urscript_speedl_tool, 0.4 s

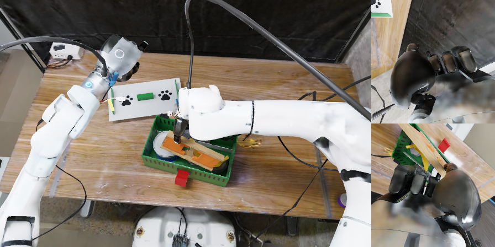R -22 776 347, -7 89 -44, -17 -45 -88, 18, tips -25 -148 237, -25 -176 239, -7 -144 142, 13 -146 137, 32 -150 128. L -137 611 533, 7 74 67, 31 -65 69, 28, tips -33 150 231, -33 186 232, -12 153 144, 5 159 133, 24 162 123. Camera 1038, 0 89 46, 100 0 0

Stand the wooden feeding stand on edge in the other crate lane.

speedl(in_tool([0.024, 0.006, 0.054, 0.11, 0.29, 0.03]), a=5) # right
rq_move(255) # right
set_thumb([0.000, 0.000, 0.000]) # right
set_index([0.000, 0.000, 0.000]) # right
set_middle([0.000, 0.000, 0.000]) # right
set_ring([0.000, 0.000, 0.000]) # right
set_little([0.000, 0.000, 0.000]) # right
speedl(in_tool([0.052, 0.023, 0.087, 0.22, -0.14, -0.23]), a=5) # left
rq_move(163) # left
set_thumb([-0.002, -0.005, 0.002]) # left
set_index([-0.002, 0.006, 0.002]) # left
set_middle([0.000, 0.000, 0.000]) # left
set_ring([0.000, 0.000, 0.000]) # left
set_little([0.000, 0.000, 0.000]) # left
